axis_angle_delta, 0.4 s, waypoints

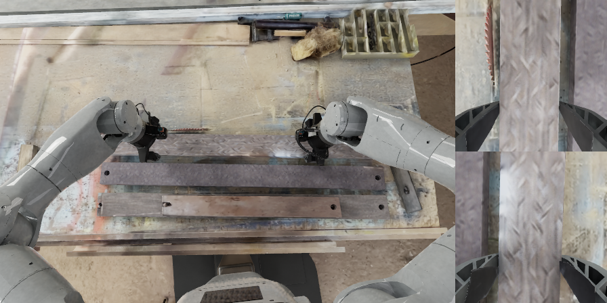R 381 -260 28, 3 17 -98, 99 -10 1, 69. L 430 207 30, -1 -18 -98, -100 10 -1, 70. Camera 169 -16 911, 24 1 -97, -9 -100 -3

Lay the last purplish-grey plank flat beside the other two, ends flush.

right position: -0.3 0.0 -0.9; rotation: 0.08 0.83 -0.56 0.4; gripper: 5.0
left position: -0.2 0.0 -0.9; rotation: 0.46 0.73 -0.51 0.2; gripper: 5.0
